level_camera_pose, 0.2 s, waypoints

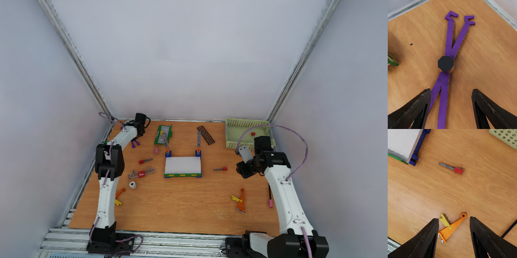R 223 698 330, -21 93 31, 89 5 45, 37. L -401 854 648, -51 76 41, 63 1 77, 49. Camera 895, 0 77 63, 100 0 0
R556675332479593531589505545037 L400714412449576541563501577049

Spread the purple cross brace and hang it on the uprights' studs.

R559674333486594531592501540038 L396712414443571542559500581048
